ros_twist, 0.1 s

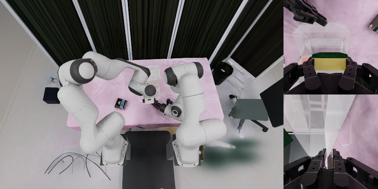R 372 -16 68, 52 83 -20, -10 -17 -98, 14. L 392 19 229, 46 5 -89, -11 99 0, 54. Camera -193 35 1323, 45 2 -89, 1 -100 -2

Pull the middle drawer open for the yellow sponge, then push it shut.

right_twist: {linear: {x: -0.001, y: 0.004, z: 0.012}, angular: {x: 0.04, y: -0.03, z: 0.02}}
right_gripper: {position: 0.000}
left_twist: {linear: {x: 0.003, y: -0.005, z: -0.048}, angular: {x: 0.00, y: -0.13, z: -0.01}}
left_gripper: {position: 0.014}
